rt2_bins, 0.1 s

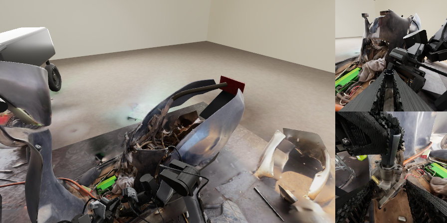R 310 58 55, 24 92 -31, 97 -26 -2, 66. L 311 69 131, 48 -87 -4, -87 -48 1, 14. Camera -206 107 920, 72 -44 -54, -52 -85 0

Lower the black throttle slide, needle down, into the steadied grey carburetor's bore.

0 128 128 128 128 128 128 90 127 128 125 128 129 128 224
